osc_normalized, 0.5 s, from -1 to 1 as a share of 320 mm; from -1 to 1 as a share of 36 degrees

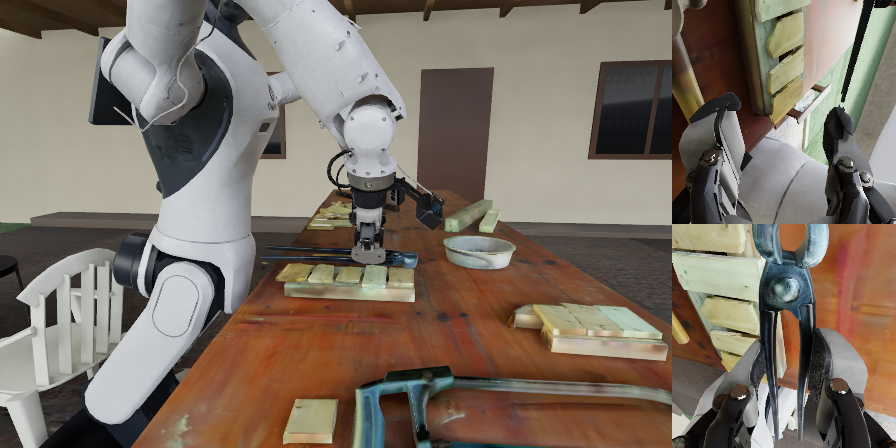R 360 -198 116, 2 34 -94, -9 -94 -34, 32. L 328 89 141, -1 -82 -57, -4 -57 82, 57. Camera 365 -869 318, -10 97 -21, 100 10 0

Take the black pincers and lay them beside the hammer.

[0.049, 0.209, 0.106, 0.858, -0.063, 0.037, 0.73, 0.057, -0.046, 0.075, -0.657, 0.042, -0.023, 0.03]
